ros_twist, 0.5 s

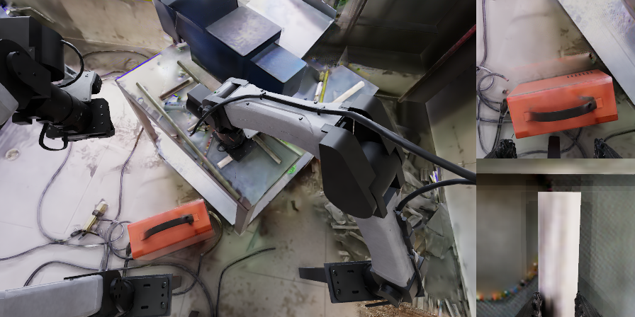R 341 8 17, 14 -18 -97, -80 -60 0, 16. L 327 309 160, 28 3 -96, 9 -100 0, 39. Camera 48 44 591, 42 -5 -91, -6 -100 3

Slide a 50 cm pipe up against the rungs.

right_twist: {linear: {x: 0.004, y: 0.005, z: 0.031}, angular: {x: 0.04, y: -0.04, z: 0.02}}
right_gripper: {position: 0.038}
left_twist: {linear: {x: 0.000, y: 0.000, z: 0.000}, angular: {x: 0.00, y: 0.00, z: 0.00}}
left_gripper: {position: 0.040}
